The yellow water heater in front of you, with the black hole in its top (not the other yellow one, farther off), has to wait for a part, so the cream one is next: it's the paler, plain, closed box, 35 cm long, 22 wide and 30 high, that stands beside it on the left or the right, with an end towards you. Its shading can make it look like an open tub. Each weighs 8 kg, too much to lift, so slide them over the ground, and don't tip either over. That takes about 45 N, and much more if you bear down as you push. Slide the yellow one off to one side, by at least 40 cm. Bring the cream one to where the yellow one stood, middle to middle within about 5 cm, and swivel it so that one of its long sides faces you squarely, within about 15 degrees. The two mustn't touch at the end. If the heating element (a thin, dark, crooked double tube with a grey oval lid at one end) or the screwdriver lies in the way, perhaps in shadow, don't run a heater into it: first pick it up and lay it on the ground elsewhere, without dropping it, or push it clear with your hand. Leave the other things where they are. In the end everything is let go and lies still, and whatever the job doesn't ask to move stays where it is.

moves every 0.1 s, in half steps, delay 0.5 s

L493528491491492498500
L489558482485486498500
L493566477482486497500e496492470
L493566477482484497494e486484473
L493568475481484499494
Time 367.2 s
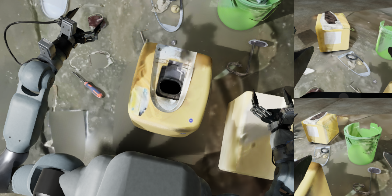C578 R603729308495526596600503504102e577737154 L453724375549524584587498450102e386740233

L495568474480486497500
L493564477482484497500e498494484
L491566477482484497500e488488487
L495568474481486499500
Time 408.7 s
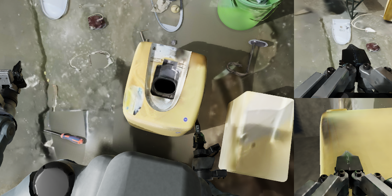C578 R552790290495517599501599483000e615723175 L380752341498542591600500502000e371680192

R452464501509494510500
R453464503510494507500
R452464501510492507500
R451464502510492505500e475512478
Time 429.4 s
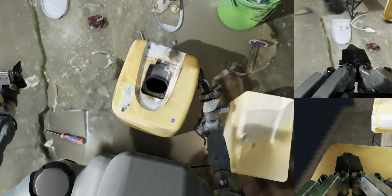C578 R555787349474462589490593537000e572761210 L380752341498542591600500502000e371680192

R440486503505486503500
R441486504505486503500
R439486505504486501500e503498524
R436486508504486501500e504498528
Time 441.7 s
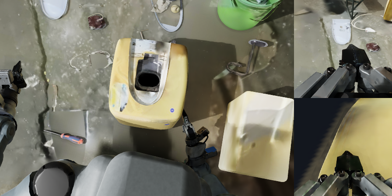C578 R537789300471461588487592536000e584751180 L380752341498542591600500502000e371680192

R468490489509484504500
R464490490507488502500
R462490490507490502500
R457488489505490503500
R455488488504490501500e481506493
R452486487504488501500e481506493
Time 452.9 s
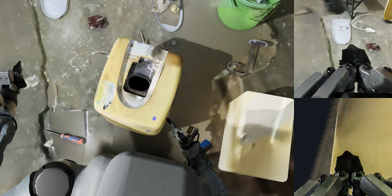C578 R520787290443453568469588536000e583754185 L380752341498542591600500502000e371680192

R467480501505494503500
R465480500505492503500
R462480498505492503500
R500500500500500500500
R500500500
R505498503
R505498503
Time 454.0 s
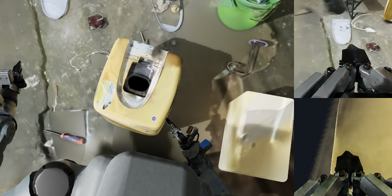C578 R519787290443453567469588536000e583754185 L380752341498542591600500502000e371680192

hold
R493506491500498500515
R488512481499498498515
R477506484499496498513
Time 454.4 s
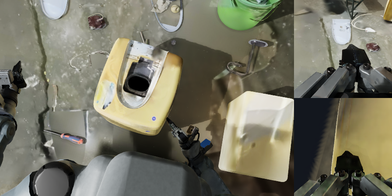C578 R520787291443453567469588536000e583753186 L380752341498542591600500502000e371680192

R464502492500494500500
R462500492500494500500
R460500491500492500500
R458498491500492500500
R456498492500492500500
R454498490500492500500
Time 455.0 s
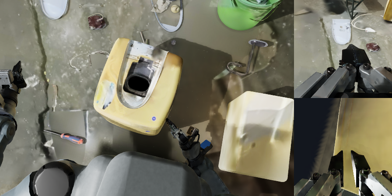C578 R520787289443452567469588537013e583754186 L380752341498542591600500502000e371680192

R454496490500490500500
R451496489500488500500
R449496490500488500500
R452496491500490500500
R454496492500490500500
R454496492500488500500
R452496493500486500500
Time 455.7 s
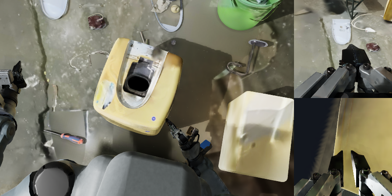C578 R519787289443452566469588537013e583754186 L380752341498542591600500502000e371680192

R454494492502488499500
R457494494502488499500
R455494494502488499500
R453494495502488499500
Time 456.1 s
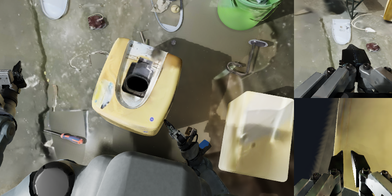C578 R517787288441452565468588535013e583754186 L380752341498542591600500502000e371680192

R455494496502488499500
R455492496502490499500
R455492496502492499500
R455492496500492500500
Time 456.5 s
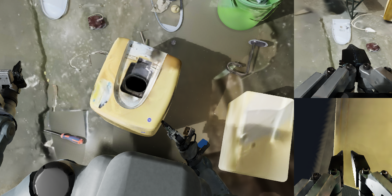C578 R515787287438452562466588534013e583754187 L380752341498542591600500502000e371680192

R453492495500490500500
R451492495502490499500
R500500500500500500500
R500500500
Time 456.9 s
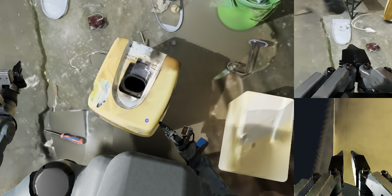C578 R512787286435452559465588533012e584754188 L380752341498542591600500502000e371680192

R507500502
R504500501
hold
hold
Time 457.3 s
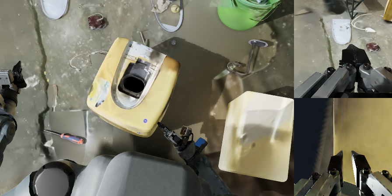C578 R511787285434452558465588532014e584754189 L380752341498542591600500502000e371680192

hold
R490496501500494500500
R476492503499488498500
R476490503501490498500
R473488501
R471488502
R471486502
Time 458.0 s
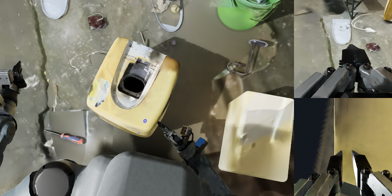C578 R511787286434452558464588532015e584754189 L380752341498542591600500502000e371680192

R469486501
R467484501503496503500
R467484501503496503500
R465484500503494503500
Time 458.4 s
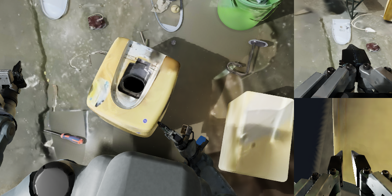C578 R511787286432453557464589530014e585754190 L380752341498542591600500502000e371680192

R463484500503494503500
R463484500503494503500
R463484500503494503500
R463484500503494503500
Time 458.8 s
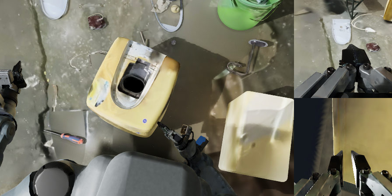C578 R511787286432454557465589530013e586754189 L380752341498542591600500502000e371680192

R461484501503494503500
R460484499503494503500
R458484499503494503500
R461484501502494501500
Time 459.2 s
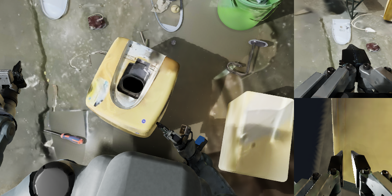C578 R509787285431454556464589529013e585754190 L380752341498542591600500502000e371680192

R461482501502494501500
R459482501503492503500
R461482503503494503500e494506516
R461482503505494503500
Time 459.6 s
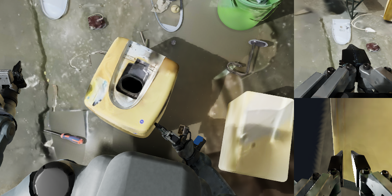C578 R507787285430453554463589529013e585754190 L380752341498542591600500502000e371680192

R464482504505494503500
R466482506505494503500
R466482504503496503500
R462480505503496503500
